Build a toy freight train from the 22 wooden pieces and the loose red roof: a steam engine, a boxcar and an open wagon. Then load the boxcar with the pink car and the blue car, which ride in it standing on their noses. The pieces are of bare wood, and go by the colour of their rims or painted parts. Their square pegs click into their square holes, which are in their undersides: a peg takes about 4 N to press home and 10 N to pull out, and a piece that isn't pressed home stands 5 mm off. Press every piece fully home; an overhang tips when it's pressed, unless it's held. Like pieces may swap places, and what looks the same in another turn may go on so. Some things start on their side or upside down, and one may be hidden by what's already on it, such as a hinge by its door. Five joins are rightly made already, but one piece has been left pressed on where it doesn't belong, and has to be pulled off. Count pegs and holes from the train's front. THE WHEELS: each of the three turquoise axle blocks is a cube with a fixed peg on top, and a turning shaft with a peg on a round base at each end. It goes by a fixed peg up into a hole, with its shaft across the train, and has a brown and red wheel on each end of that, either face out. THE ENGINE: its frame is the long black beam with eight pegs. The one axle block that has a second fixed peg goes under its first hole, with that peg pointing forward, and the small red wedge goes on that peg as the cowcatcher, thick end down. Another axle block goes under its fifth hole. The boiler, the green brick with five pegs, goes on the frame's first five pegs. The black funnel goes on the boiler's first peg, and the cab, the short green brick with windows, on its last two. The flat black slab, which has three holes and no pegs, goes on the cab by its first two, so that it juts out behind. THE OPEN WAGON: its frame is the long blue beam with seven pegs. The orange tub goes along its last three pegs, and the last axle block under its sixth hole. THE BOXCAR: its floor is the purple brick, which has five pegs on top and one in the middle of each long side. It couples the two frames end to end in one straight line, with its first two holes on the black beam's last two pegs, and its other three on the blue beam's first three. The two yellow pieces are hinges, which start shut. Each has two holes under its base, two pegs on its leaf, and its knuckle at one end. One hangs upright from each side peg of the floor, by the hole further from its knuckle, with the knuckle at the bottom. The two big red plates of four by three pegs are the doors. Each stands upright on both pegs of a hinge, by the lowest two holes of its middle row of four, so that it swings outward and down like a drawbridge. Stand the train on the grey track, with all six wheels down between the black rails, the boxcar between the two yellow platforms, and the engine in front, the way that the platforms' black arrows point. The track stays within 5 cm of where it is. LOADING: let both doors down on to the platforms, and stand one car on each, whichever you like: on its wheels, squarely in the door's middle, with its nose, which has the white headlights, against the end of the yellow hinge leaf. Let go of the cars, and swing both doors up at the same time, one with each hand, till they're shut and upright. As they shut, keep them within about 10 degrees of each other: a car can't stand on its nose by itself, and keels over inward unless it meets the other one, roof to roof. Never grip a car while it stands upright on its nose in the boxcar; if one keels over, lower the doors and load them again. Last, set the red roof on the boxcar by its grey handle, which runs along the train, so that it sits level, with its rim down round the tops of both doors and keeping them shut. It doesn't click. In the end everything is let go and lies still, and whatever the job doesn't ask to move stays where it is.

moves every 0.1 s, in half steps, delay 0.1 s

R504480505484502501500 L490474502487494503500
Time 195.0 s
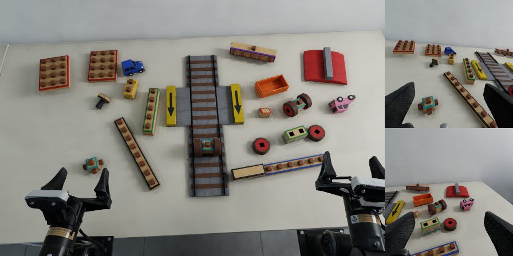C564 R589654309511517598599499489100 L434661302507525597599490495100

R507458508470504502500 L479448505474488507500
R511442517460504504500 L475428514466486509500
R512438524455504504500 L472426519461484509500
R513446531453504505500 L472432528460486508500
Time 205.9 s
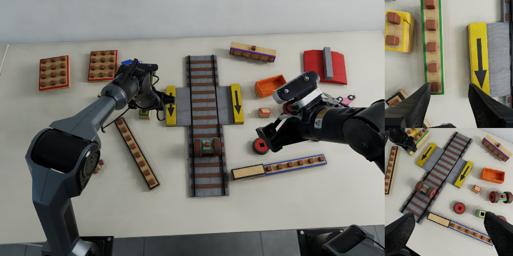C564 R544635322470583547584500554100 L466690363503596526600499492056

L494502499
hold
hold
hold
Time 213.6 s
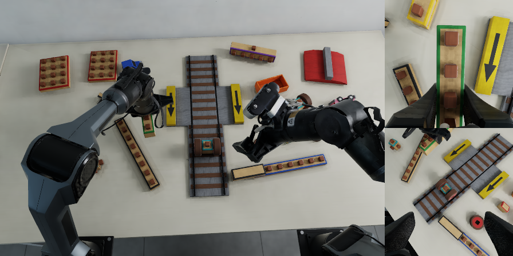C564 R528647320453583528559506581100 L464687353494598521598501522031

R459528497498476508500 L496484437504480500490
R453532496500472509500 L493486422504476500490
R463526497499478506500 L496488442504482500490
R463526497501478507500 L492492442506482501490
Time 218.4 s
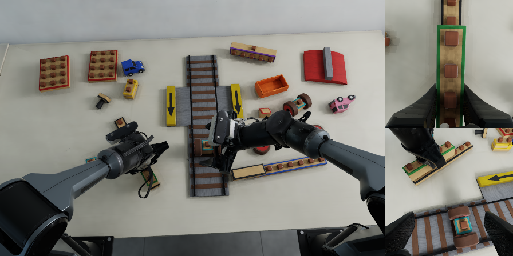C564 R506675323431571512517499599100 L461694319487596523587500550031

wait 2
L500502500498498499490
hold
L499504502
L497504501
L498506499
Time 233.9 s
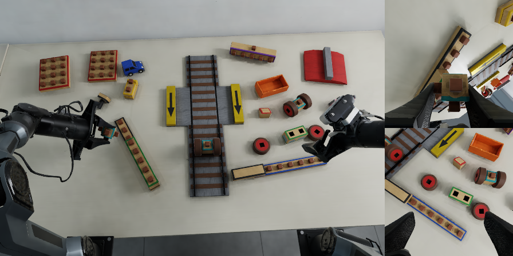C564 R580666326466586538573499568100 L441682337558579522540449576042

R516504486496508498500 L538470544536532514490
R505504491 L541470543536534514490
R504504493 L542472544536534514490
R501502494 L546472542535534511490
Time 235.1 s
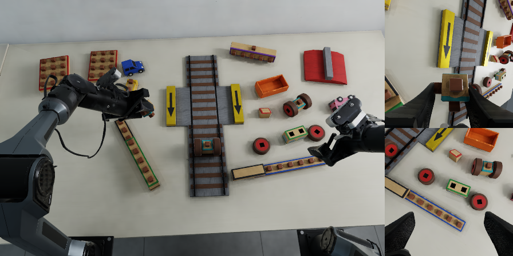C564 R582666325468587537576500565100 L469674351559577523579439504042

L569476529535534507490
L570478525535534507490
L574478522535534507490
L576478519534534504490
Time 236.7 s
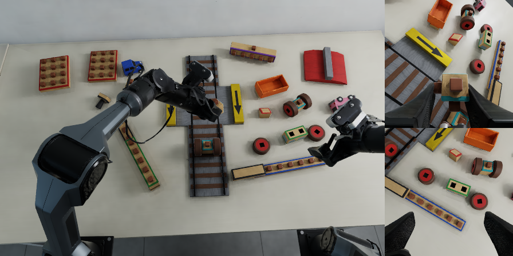C564 R582666324468587537576500565100 L517673351567573515551469420042

L562492494521522498490
L568496490524524497490
L559492494521520498490
L565496488521522498490
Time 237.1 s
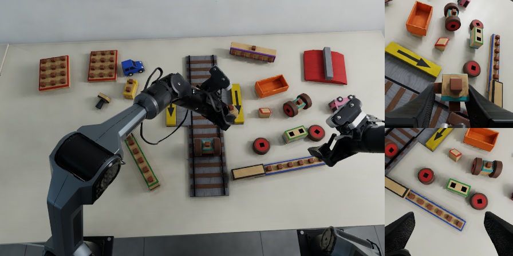C564 R582666324468587537576500565100 L529676347569572511536479409042

L568498486524524497490
L560498488522520496490
L563504483521522498490
L566506480521522498490
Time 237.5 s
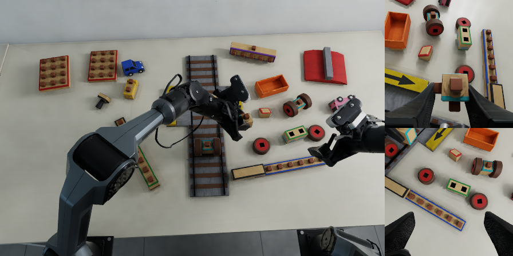C564 R582666324468587537576500565100 L538679343570572507523487404042

L564506481520522497490
L554512483517518498490
L543514486515514497490
L535514493511508497490
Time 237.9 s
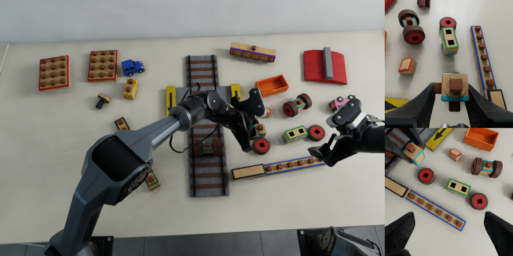C564 R582666324468587537576500565100 L547684337569572503509495401042

L530508498509506496490
L524500501507502495490
L516496504507500495490
L510496507505498494490
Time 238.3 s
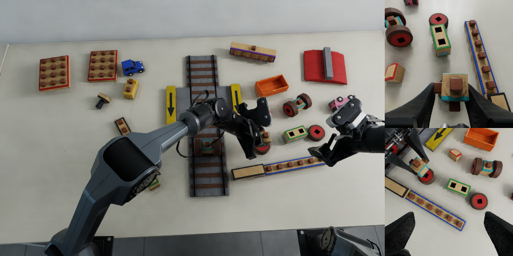C564 R582666324468587537576500565100 L550689335569572501504498400042

L507496508505496494490
L505502507503494495490
L503504506502494496490
L503506504
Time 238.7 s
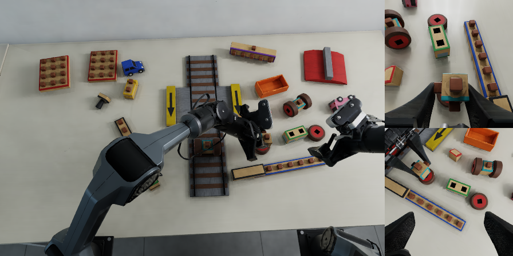C564 R582666324468587537576500565100 L551690334570571502504499400042

L502500505
L501494507
L500490509502496496490
L500488509502496496490
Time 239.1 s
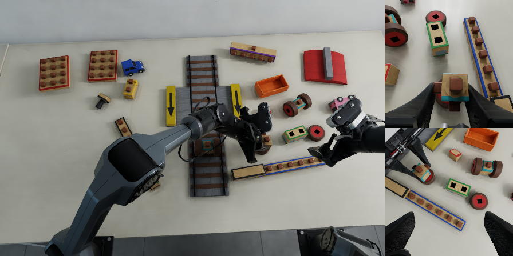C564 R582666324468587537576500565100 L551692334570571502504499400042

L500488509502494496490
L500488509500494496490
L500488509500494496490
L502486510
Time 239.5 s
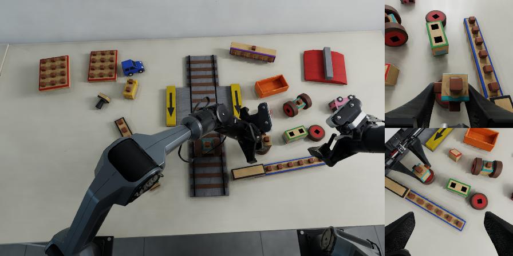C564 R582666324468587537576500565100 L551692334570571502504499400042

L500486509
L500488509
L500488509
L499488511
L500488509
L499488511
L499488511
L500488509
L500488509
L499488511
L499488511
L500488509
L499488511
L499488511
L500488509
L499488511
L499488511
L499488511
L499488511
L500488509
L500488509
L499490506
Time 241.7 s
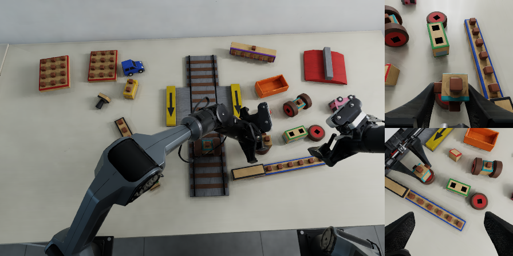C564 R582666324468587537576500565100 L552692334571571503506499400042

L500488504
L500490504
L500488504
L500488504
L500488504
L500488504
L500488504
L500488504
L500488504
L500490504
L501490503
L501494503
L499496502
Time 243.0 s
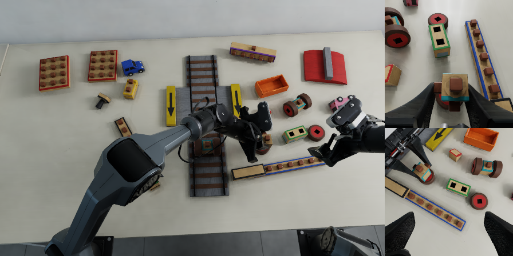C564 R582666324468587537576500565100 L552691334571570503506499400042

L499496502
L499496502
L501496503
L501496503
hold
L501496503
L501496503
hold
L499496502
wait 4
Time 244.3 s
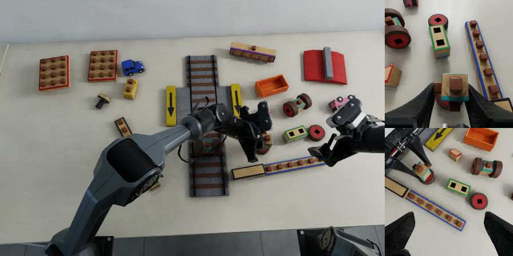C564 R582666324468587537576500565100 L552690334571570504506499400042

hold
L500482500
L498466499
L492464512501498503490
L489470521
L488482523500498504490
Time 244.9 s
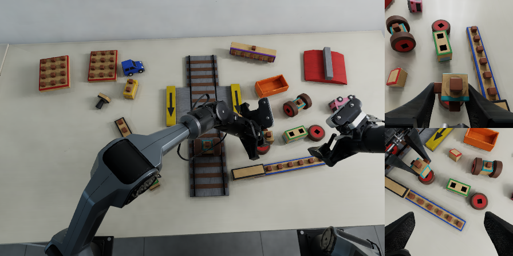C564 R582666324468587537576500565100 L551686336571570506508501400042

L492500512
L496512498
L500518491
L502524488
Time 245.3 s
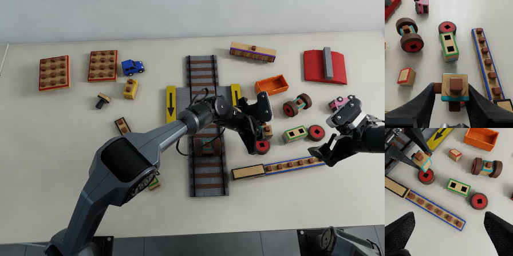C564 R582666324468587537576500565100 L550685338571571507509501400042

L503526486
L505528487
L504526488
L505524491
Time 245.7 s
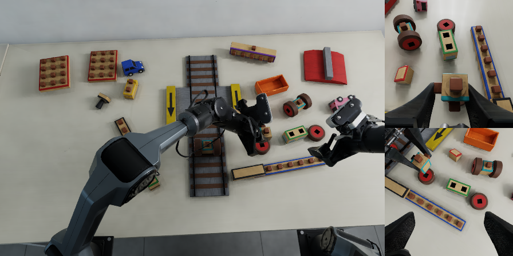C564 R582666324468587537576500565100 L550686337571571507509500400042

L504520493
L504516493
L504514493
L504514493
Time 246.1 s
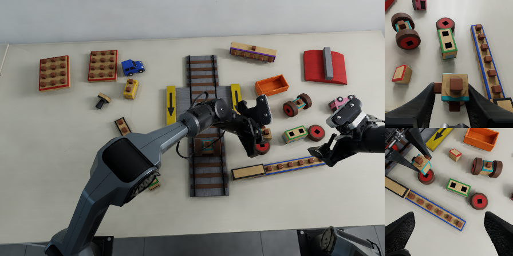C564 R582666324468587537576500565100 L550688337570571506509500400042

L504514493
L503514495
L501512494
L502508496
L501506498
L501504498
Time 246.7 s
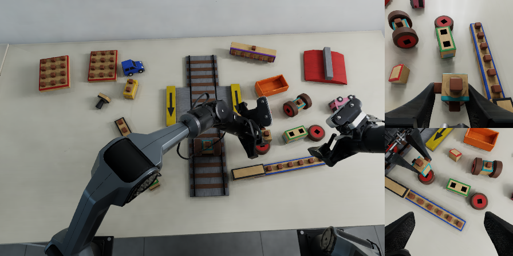C564 R582666324468587537576500565100 L551689336570571506509500400042

L501504498
L501504498
L501504498
L501504498
L501504498
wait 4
L500506500
L501512498
